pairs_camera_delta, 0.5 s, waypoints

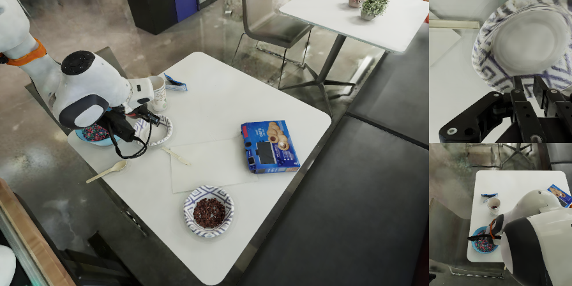R -218 -76 764, 21 28 94, -84 -45 32, 20. Camera 650, -1 -57 -82

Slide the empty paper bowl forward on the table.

position x=+5 y=+13 z=+32 rotation rx=+0.1 ry=+0.0 rz=+0.0 grip=+1
